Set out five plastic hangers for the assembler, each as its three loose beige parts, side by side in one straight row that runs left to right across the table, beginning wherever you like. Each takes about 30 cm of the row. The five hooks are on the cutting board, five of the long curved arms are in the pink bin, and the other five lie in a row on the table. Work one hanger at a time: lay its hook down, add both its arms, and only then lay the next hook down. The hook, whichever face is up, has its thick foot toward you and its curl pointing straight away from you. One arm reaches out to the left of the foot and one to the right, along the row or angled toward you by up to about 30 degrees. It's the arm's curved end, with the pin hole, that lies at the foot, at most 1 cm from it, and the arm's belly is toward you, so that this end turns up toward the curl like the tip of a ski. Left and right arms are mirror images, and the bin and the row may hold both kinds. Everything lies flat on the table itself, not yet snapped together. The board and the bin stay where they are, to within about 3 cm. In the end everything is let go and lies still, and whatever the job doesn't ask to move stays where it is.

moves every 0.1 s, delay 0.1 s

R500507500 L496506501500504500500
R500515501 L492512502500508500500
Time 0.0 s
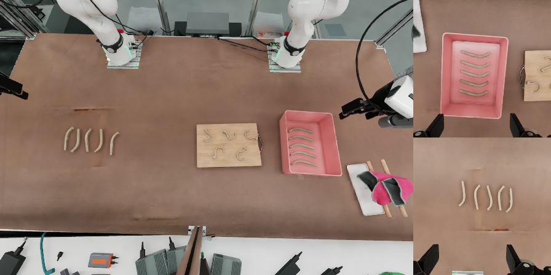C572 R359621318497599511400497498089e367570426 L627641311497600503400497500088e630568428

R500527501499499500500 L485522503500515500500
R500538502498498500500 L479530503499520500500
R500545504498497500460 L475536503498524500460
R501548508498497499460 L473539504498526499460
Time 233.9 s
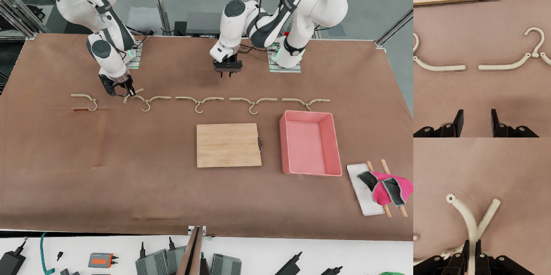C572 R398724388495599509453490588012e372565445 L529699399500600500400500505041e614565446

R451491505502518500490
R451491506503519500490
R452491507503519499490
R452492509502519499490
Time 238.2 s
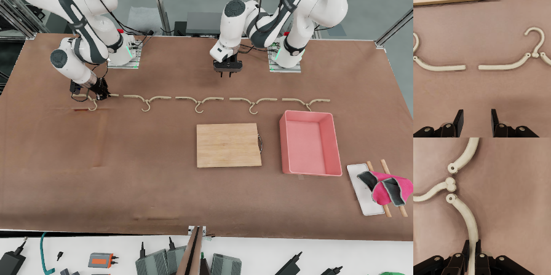C572 R361731390501599515501485599011e366566439 L529699399500600500400500505041e614565446

R499503500
R499503500
R498503500
R498503500
R498503500
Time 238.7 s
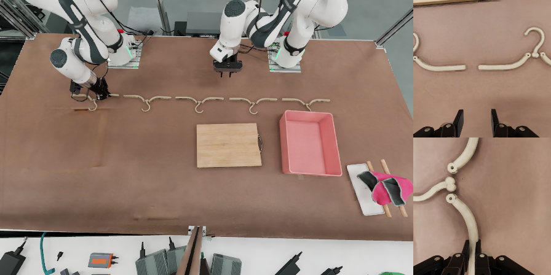C572 R361731390501599515501485599011e366566439 L529699399500600500400500505041e614565446

R499503500
R499502500
hold
hold
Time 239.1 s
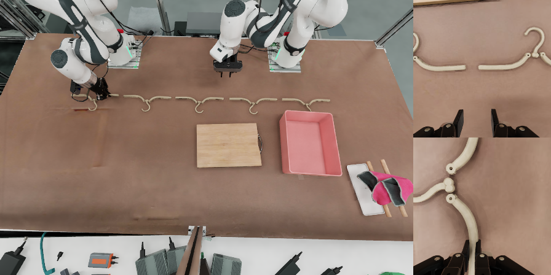C572 R361732390500599516501484599011e366566438 L529699399500600500400500505041e614565446

R500500498
R501499497
R501499498
R501499498500500500530
R501500498500500500530
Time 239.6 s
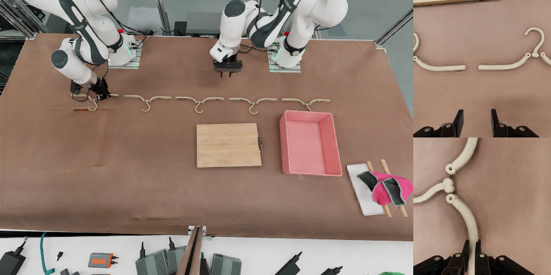C572 R361732390500599516501484599011e366566438 L529699399500600500400500505041e614565446

R501498498500500500530
R501497498501500500519
R500494499501500500508
R500492501
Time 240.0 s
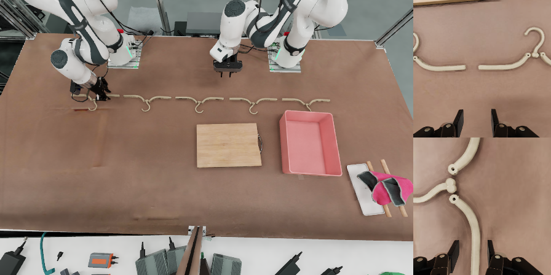C572 R361732389500599515501485599041e366566438 L529699399500600500400500505041e614565446

R501486502
R501480503
R501469503
R501459503
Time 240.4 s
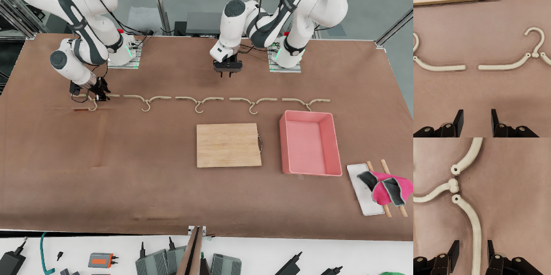C572 R361731389500599516500484599041e365566439 L529699399500600500400500505041e614565446

R500449503
R498444504
R497442505
R496442506498502501500
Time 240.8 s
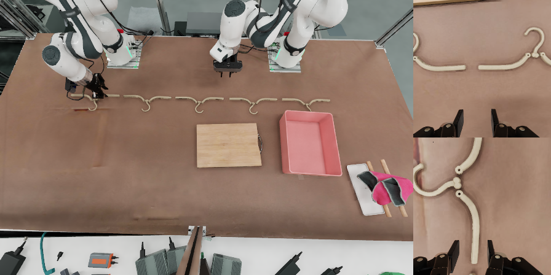C572 R362720388501598518499482598041e361564452 L529699399500600500400500505041e614565446

R494446506498502502500
R493450506498502503500
R491458506498502503500
R489465506498502504500
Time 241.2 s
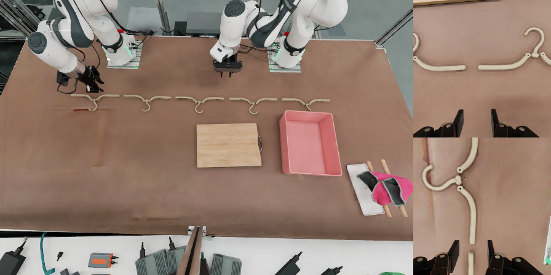C572 R364707388504598517499483598041e357565468 L529699399500600500400500505041e614565446

R488476506499501504500
R487484507499501505500
R487489507499502505500
R487491506500502505500
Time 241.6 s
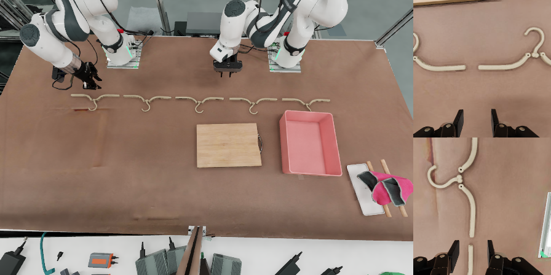C572 R364702388505599516498484599041e356566474 L529699399500600500400500505041e614565446

R487492507500502505500
R487492507500502505500
R489492505499501504500
R493493503498501503500
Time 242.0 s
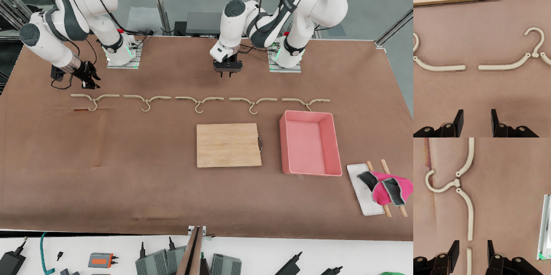C572 R362701389502598517500483598041e356566476 L529699399500600500400500505041e614565446

R497496502
R500499502
R502503503
R502504503
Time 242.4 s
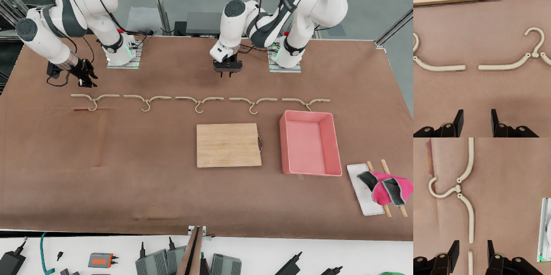C572 R361699389500599515501485599041e355567479 L529699399500600500400500505041e614565446

R501504502
R501503499
R500501498
R500501497
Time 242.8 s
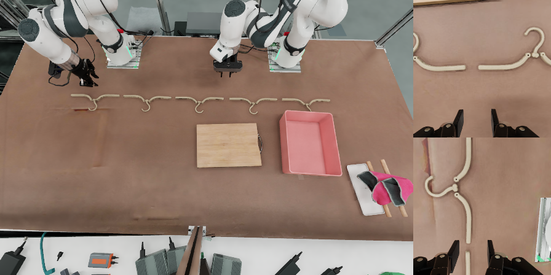C572 R361699390500599516501484599041e355567480 L529699399500600500400500505041e614565446

R500501497
R500501497
R500501498
hold
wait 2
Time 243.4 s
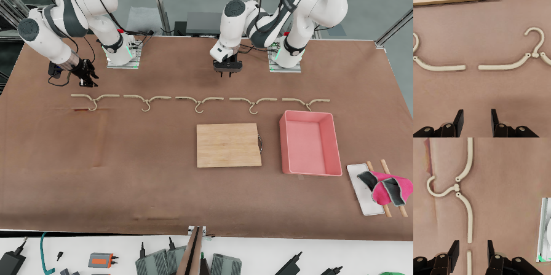C572 R361699390500599515501485599041e355567480 L529699399500600500400500505041e614565446

hold
hold
hold
hold
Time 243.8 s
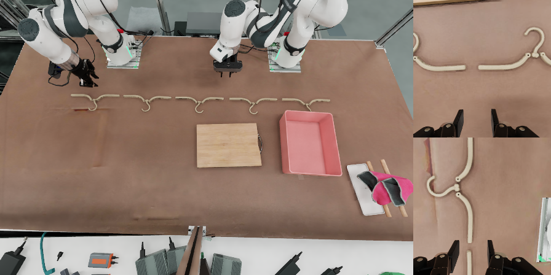C572 R361699390500599515501485599041e355567480 L529699399500600500400500505041e614565446

hold
hold
hold
hold
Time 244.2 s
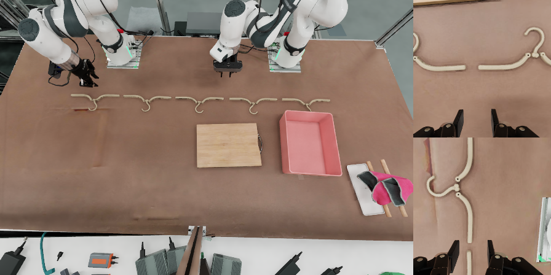C572 R361700390500599515501485599041e355567480 L529699399500600500400500505041e614565446

hold
hold
hold
hold
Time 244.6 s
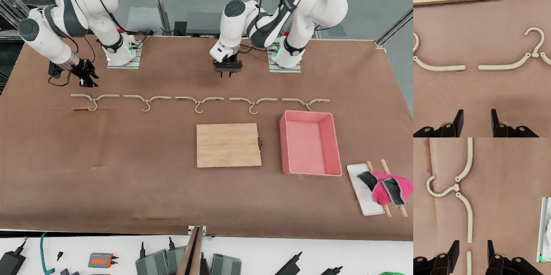C572 R361700390500599515501485599041e355567480 L529699399500600500400500505041e614565446

done
